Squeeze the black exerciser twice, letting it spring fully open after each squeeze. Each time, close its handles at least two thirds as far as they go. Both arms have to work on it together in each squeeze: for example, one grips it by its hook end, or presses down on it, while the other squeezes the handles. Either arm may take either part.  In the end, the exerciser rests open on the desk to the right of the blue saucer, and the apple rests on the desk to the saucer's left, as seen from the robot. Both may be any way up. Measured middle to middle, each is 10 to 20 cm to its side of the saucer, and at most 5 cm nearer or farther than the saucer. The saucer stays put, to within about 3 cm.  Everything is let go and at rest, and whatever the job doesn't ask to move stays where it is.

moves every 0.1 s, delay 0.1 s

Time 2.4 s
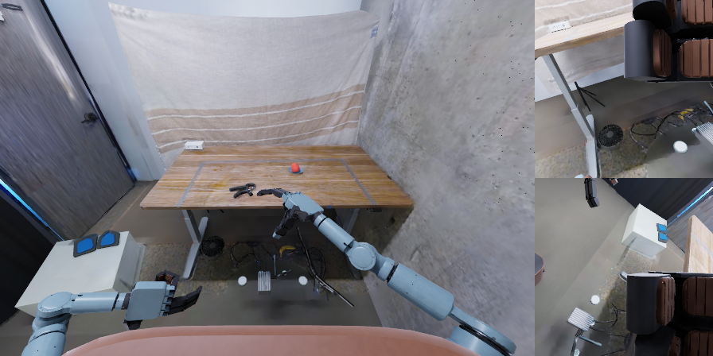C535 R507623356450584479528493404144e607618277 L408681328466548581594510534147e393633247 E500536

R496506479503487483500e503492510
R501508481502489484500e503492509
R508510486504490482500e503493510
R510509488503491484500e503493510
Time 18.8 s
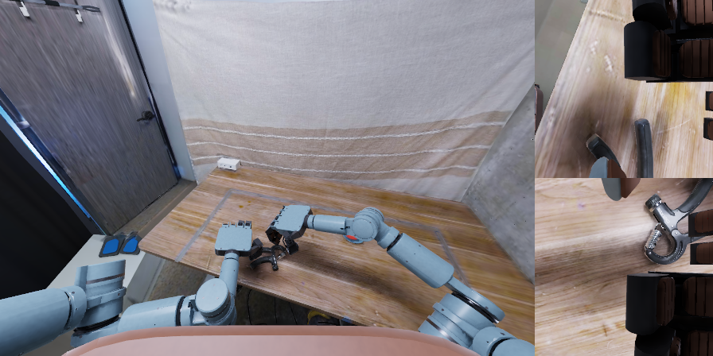C534 R520643349529594481547469418062e606609288 L484650353500600499463501593090e417612287 E500536

R498505503 L506504499
R498505502500499500500 L505504499500499500500
R498505502 L504503500
R498504502 L505503500
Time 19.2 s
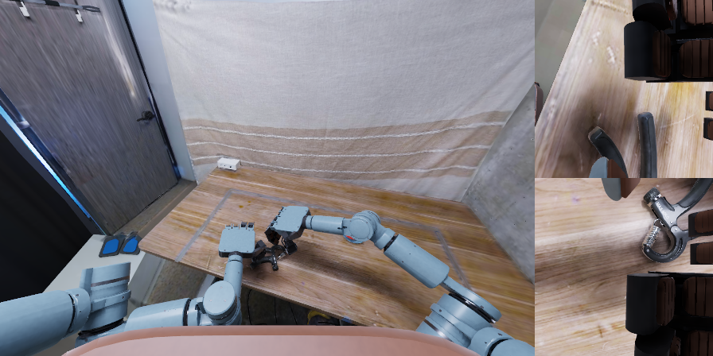C534 R519645351529594481548469418062e605609288 L486652352500600499463501593090e420612285 E500536

R499503502 L504503499
R499502502 L503502499
R499502502 L503502500
R499503501 L503502500
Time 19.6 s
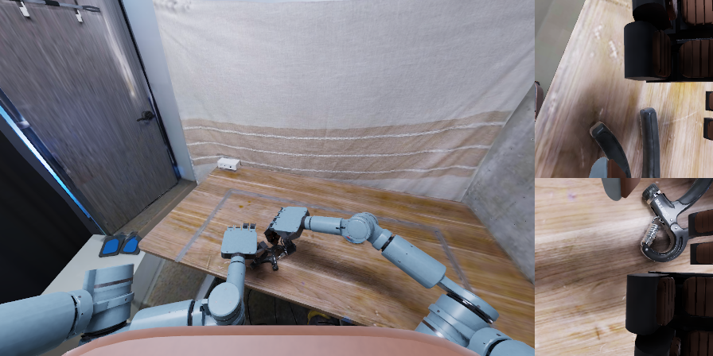C534 R519647351529594481548469418062e604609288 L488653352500600499462501593090e422612285 E500536

R499503501500499500500 L502502500
R499502501 L502502499
R498501501 L502501499
R499501502 L502501500500499500500
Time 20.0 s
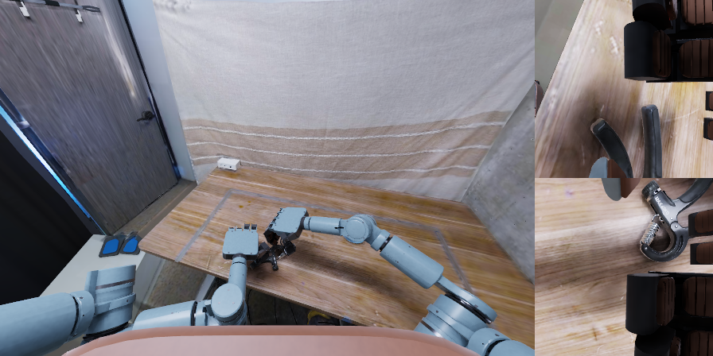C534 R519648352529594482549469419062e603609288 L489654352500600499462501593090e424612284 E500536

R499502501 L502501500
R499502501 L502501499
R499502501 L502502500
L502502500
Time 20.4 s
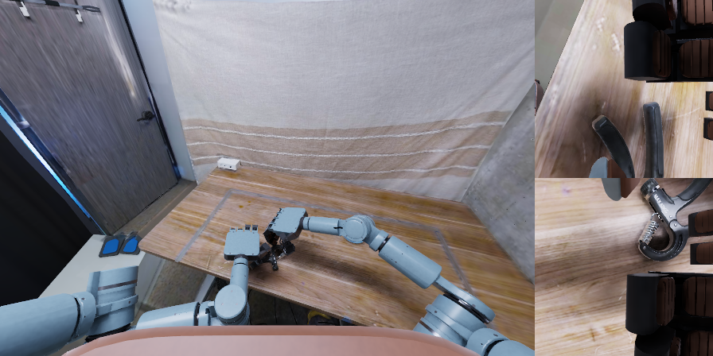C534 R518649353529594482549469419062e602609288 L490655352500600499462501592090e425612283 E500536

R500501501 L502501500
R499502501 L502501500
R499502501 L502501499
R499501501 L502501499
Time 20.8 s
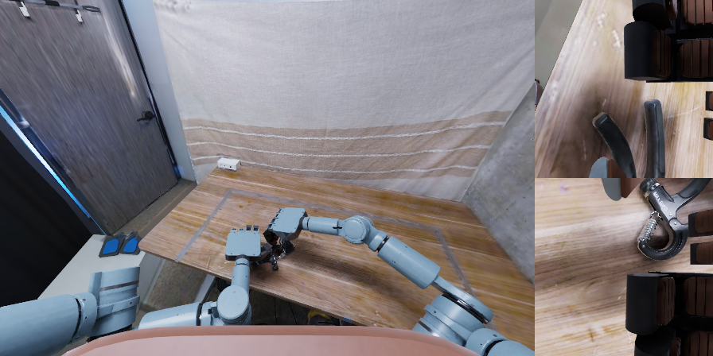C534 R518650353529594482549469419062e601609288 L490656352500600500462500592090e426612283 E500536

R499501501
hold
hold
hold
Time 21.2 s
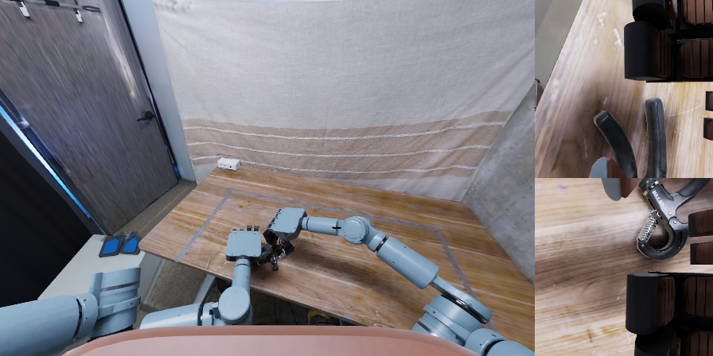C534 R518650353529594482549469419062e601610288 L491656352500600499462501592090e427612282 E500536

hold
R500503499 L501506499
R501507499 L501511497500499500500
R500509499 L500513495
R500507499 L500510496
R500508499 L500510498
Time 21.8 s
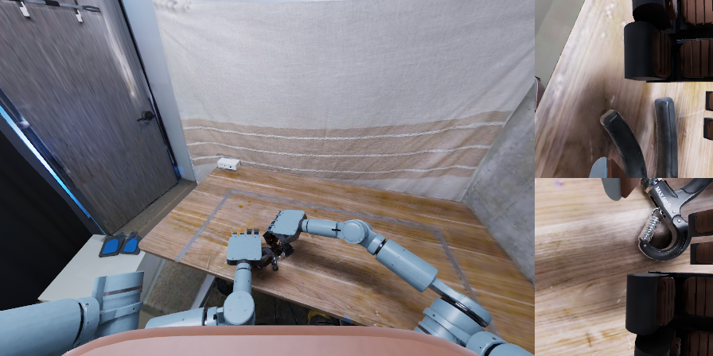C534 R518653353529594482549469419062e600611287 L491660351501600499461501592090e429613280 E500536

R500512500 L500512500
R499508500 L500508500
R499506499 L499507499
R500510500 L500509500
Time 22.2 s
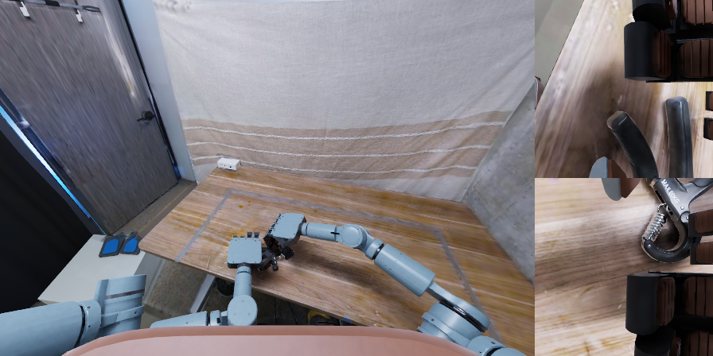C534 R518657353529594482549469419062e599612285 L491664350501600499461501592090e430613279 E500536

R500510500 L500509500
R500508499 L500506499
R500507499 L500504499
R499506499 L500504500
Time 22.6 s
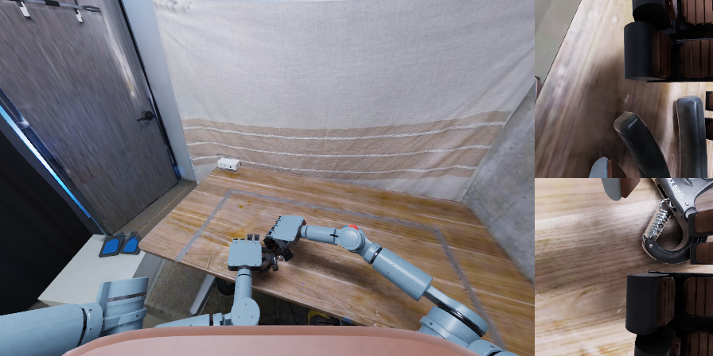C534 R518660353529594482549469418061e598613284 L491668350500600499461501592090e432613278 E500536

R500503500 L500502504500499500470
L500500508500499500470
L500500506
L499500505500500500488
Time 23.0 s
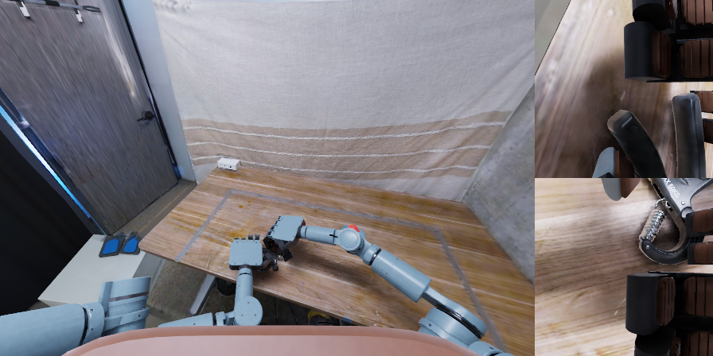C534 R517661354528594482549470418059e597614284 L491668352501600500461501592067e433613278 E500536

L499499507500500500486e500501499
L500499505500500500493
L499501504500500500479
L499501506500500500479
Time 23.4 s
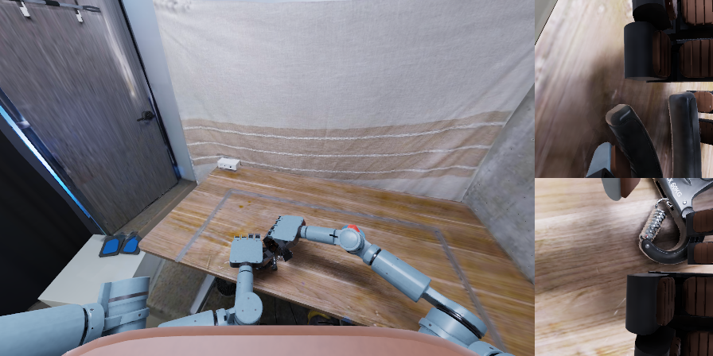C534 R517661354528594482549470418059e597614284 L492668354501600499461501592062e434612277 E500536

L500500506500500500481
L500499504500500500484
L499499503500500500466
L500500504500500500467
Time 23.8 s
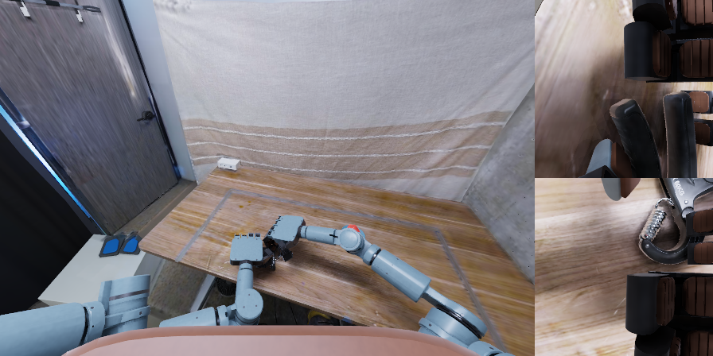C534 R517661354528594482549470418059e597614284 L492669355500600499461501592055e435612278 E500536

L500500505500500500467
L499500504500500500469
L499500503500500500470
L500499503500500500471
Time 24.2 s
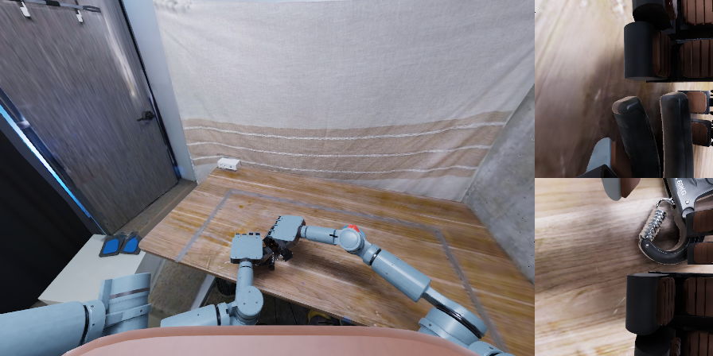C534 R517661354528594483549470418059e597614284 L492669357501600499461501592051e435611278 E500536

L499499503500500500471
L499500503
L499500503e503501496
L499499503e503501496
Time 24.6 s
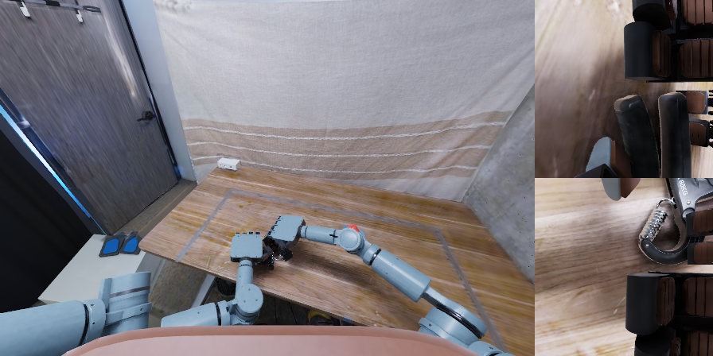C534 R517661354528594483549470418059e597614284 L492669358501600499462501592049e435610279 E500536

L498500502
L499500503
L500500503
L499499503
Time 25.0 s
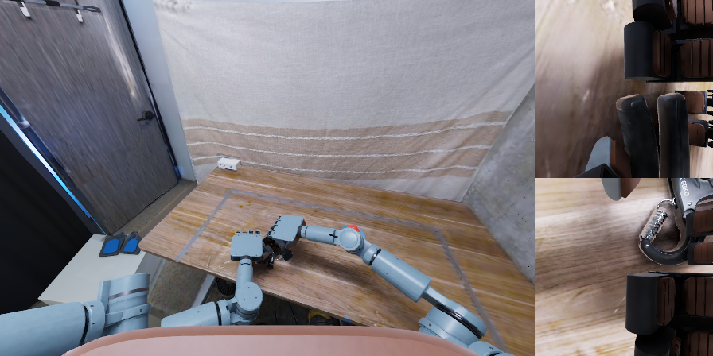C534 R517661354528594483549470418059e597614284 L492669359501600499462502592048e435611278 E500536

L499499503
L499500503
L499499503
hold
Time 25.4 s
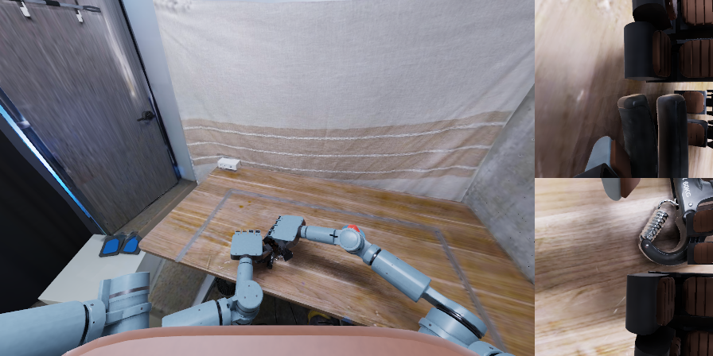C534 R517661354528594483549470418059e597614284 L491669360501600498462502592047e436610278 E500536

hold
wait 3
L501500495
L502500489
L502500486500500500504
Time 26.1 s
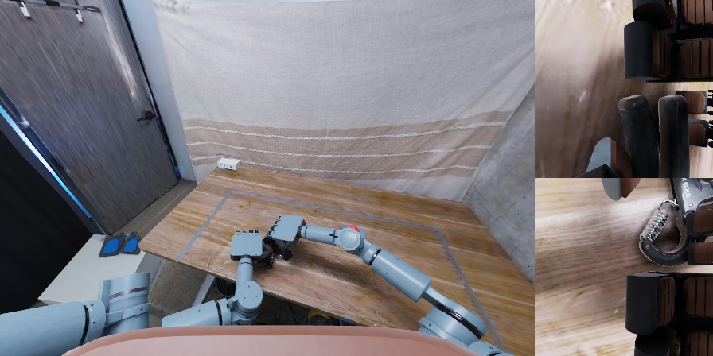C534 R517661354528594482549470418059e597614284 L491669359501600499461502592050e436611278 E500536

L501500487
L501499489500500500515
L500499491500500500513
L500499492500500500529
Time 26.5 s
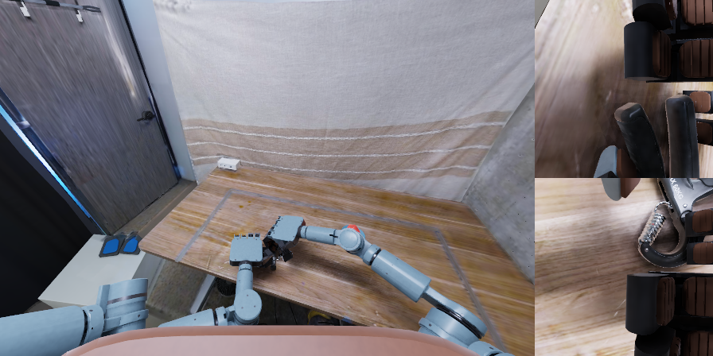C534 R517661353528594482549470418059e597614284 L491668354501600499461501592061e434613276 E500536

L500500491500500500523
L500500492500500500520
L499500494500500500515
L499501497500500500506
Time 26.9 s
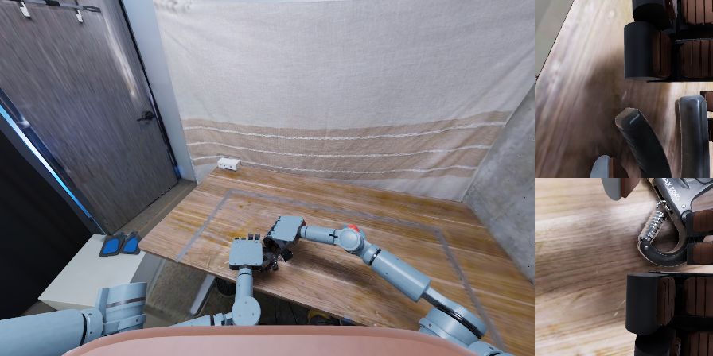C534 R517661353527594481549470418059e597614284 L491668351501600499461501592086e432615275 E500536

hold
hold
hold
L500500504500500500471
L501499507500500500471
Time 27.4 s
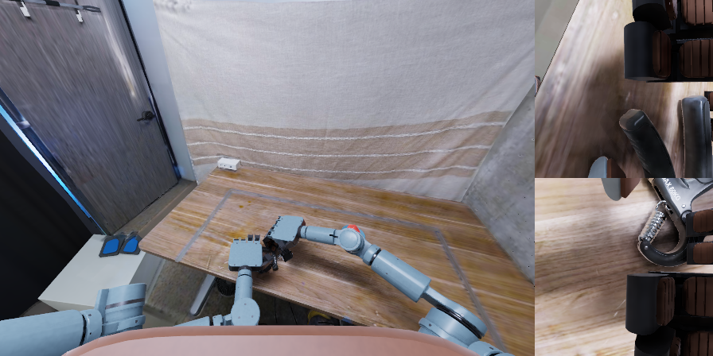C534 R517661353527594481549470418059e597614284 L491668351501600499461501592081e432615275 E500536

L500499505
L500500505500500500487
L500500507500500500487
L499500505500500500493
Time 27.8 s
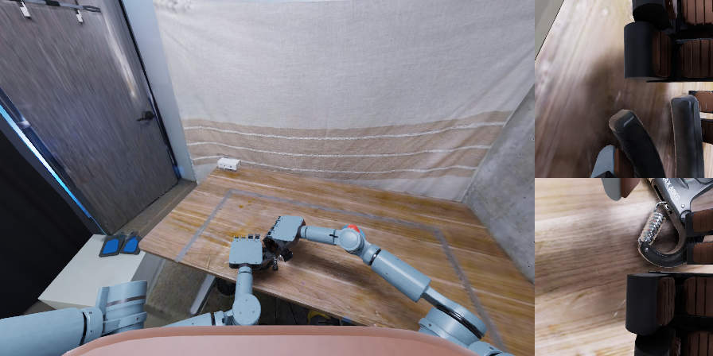C534 R517661353528594481549470418059e597614284 L491668353500600499461501592064e433614276 E500536

L499500505500499500480
L500500506500499500480
L500500505500500500483e502500498
L500500503500500500485e500502497
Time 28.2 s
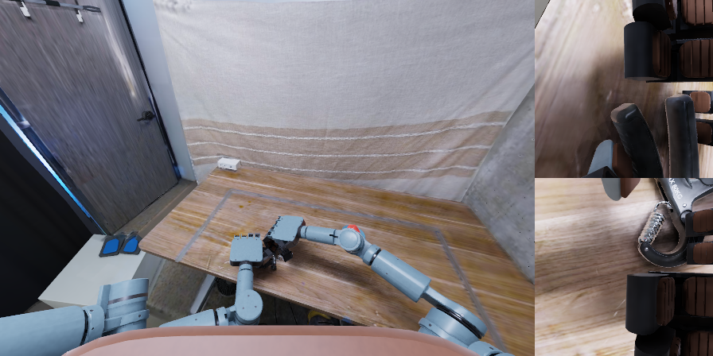C534 R517661354528594482549470418059e597614284 L491669355500600499461501592057e434613276 E500536

L499501503500500500466
L499500504500500500466
L499500504500500500467
L500499504500500500469
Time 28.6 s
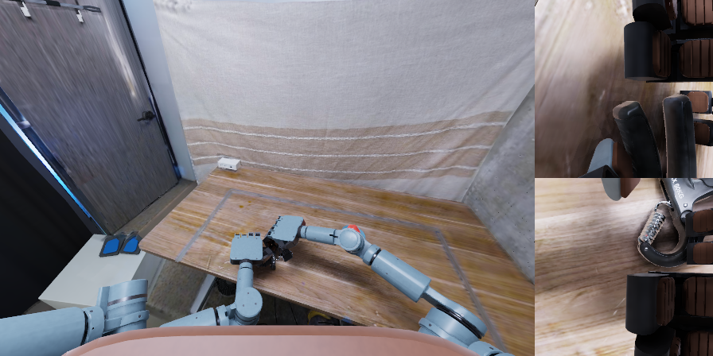C534 R517661354528594482549470418059e597614284 L492669356501600499461501592053e435613276 E500536

L500499504500500500470
L500500503500500500470
L499500503
L499499503
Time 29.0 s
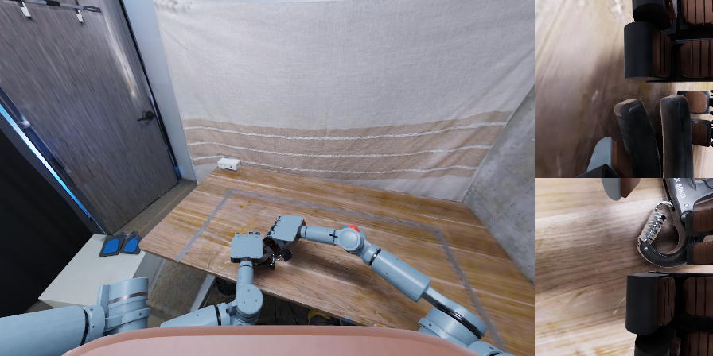C534 R517661354528594482549470418059e597614284 L492669358501600499461501592050e435612276 E500536

L499499502
L499500502
L500500503
L500499503
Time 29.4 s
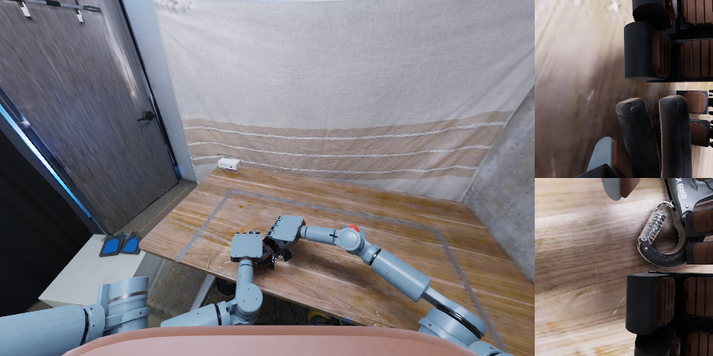C534 R517661354528594482549470418059e597614284 L492669358501600499461502592049e436612277 E500536

L499499503
L499499503
L499499503
L499500503
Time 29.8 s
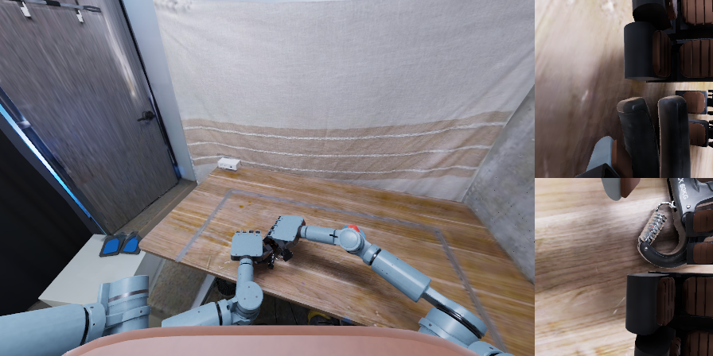C534 R517661354528594483549470418059e597614284 L492669359500600498461502592048e436611277 E500536

hold
hold
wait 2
L501499496
L501499491
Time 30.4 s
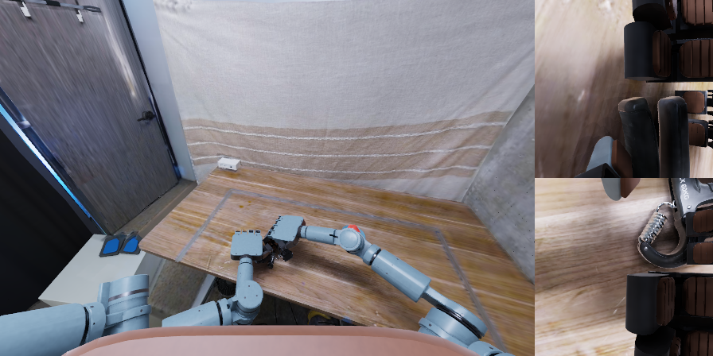C534 R517661354528594482549470418059e597614284 L491669360501600498461502592047e436611277 E500536

L501500488500500500514
L501500487
L501500489500500500517
L500499492500500500510
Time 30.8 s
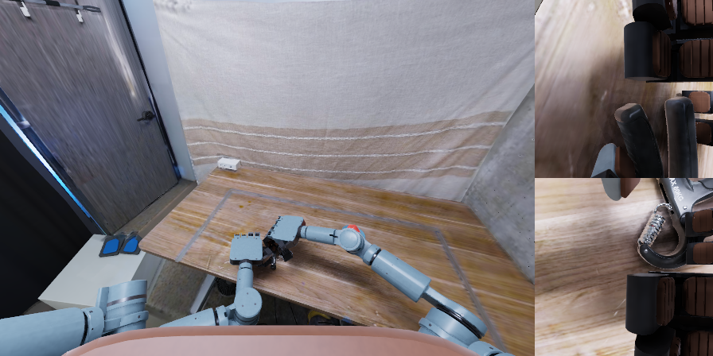C534 R517661354528594482549470418059e597614284 L491668355501600499460501592059e434613276 E500536

L500499492500500500525
L500499491500500500523
L500500492500500500520
L500501493500500500515
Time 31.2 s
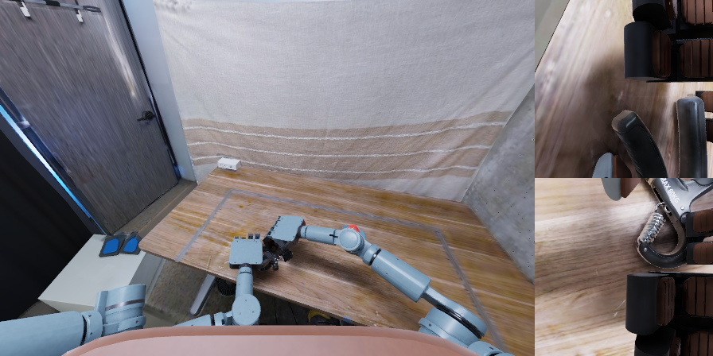C534 R517661353527594481549470418059e597614284 L491668352501600499460501592081e433615274 E500536

R500498500 L500499496500500500506
R500496500 L500496499
R501492500 L499491501
R501488500 L499488500
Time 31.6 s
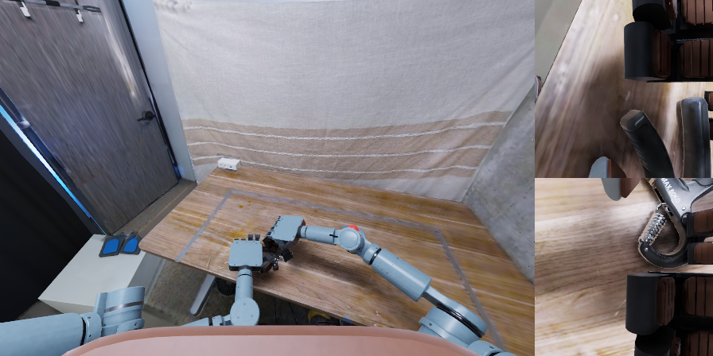C534 R517660353528594481549469419061e598613284 L491667350500600499460501592090e432616274 E500536

R501488500500499499514 L500488500
R501487501500499499514 L500488501
R500487501500500500518 L500487501
R500486501501500500513 L500487500
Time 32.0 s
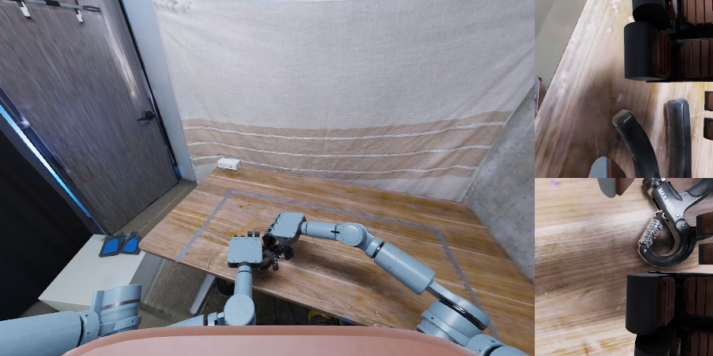C534 R518655353529594480549468419078e600611286 L491662350500600499461501592090e429616275 E500536

R501486501501500500505 L500487500
R501486501 L500487501
R501492501 L500493501
hold
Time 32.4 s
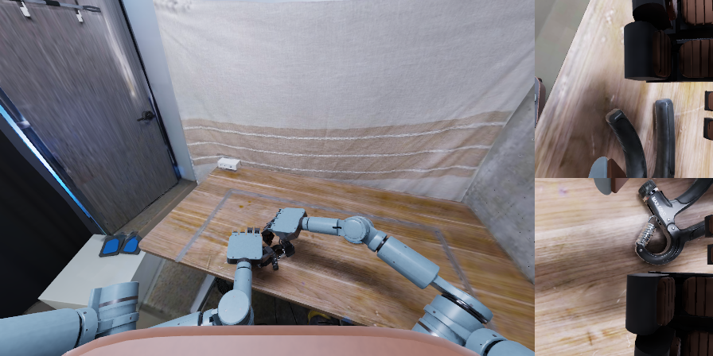C534 R518649353529594481549468419086e601609288 L492657350500600499461501592090e428616276 E500536

hold
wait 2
L497497501501500499500e496500502
L489490502503500498500e485499509
L477484502504500497500e472497517
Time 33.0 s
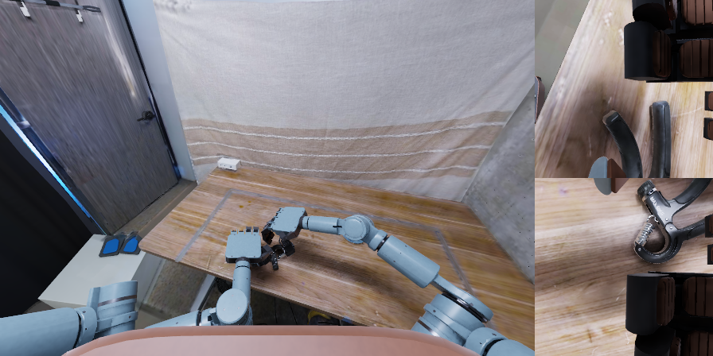C534 R518649353528594481549469419086e601609288 L490655350502600500460501592090e425616278 E500536

L467482499504500497500e461493523
L457485493503500499500e454488526
L451490487501501501500e451483525
L446495483498501502500e451479521
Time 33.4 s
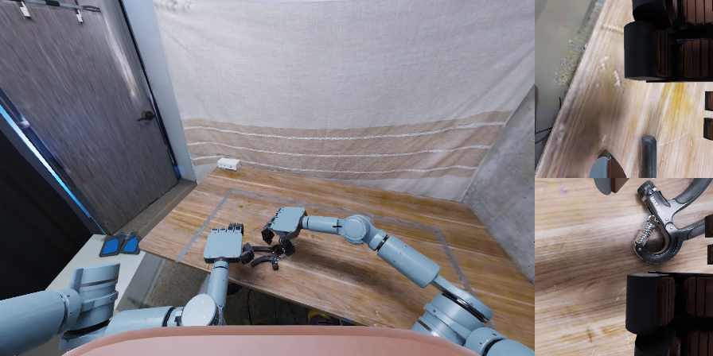C534 R518649353529594481549469419086e601609288 L475649348505600504460498592090e409612287 E500536

L445499481496500503500e455478517
L453500482496500504500e466481511
L472499489498500503500e480488506
L490499497e494495502
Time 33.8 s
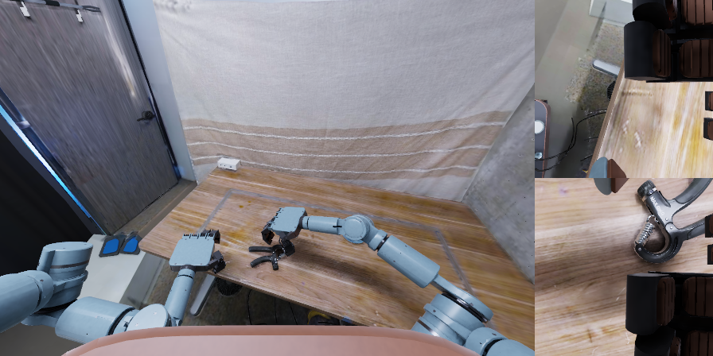C534 R518649353529594481549469419086e601609288 L454648341501600499461501592090e393605294 E500536

hold
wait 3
R498500500e499500500
R492500500501500502500e497502498
R484500500503501505500e496505495
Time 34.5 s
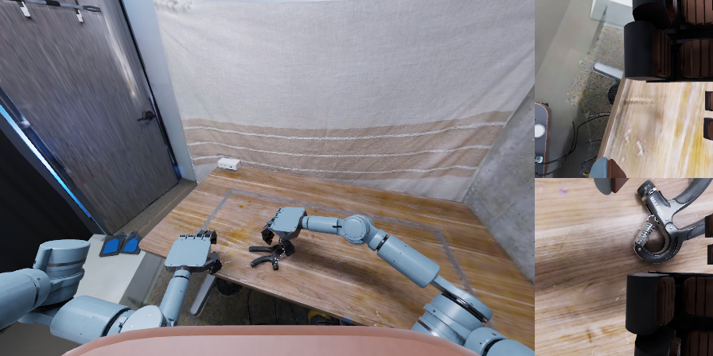C534 R517649353528594482549469419086e601609288 L453648340501600499460501592090e391603294 E500536

R478500500505502507500e494507493
R475499500506503508500e492508491
R474499500506505509500e490509490
R474500500505506509500e489509489
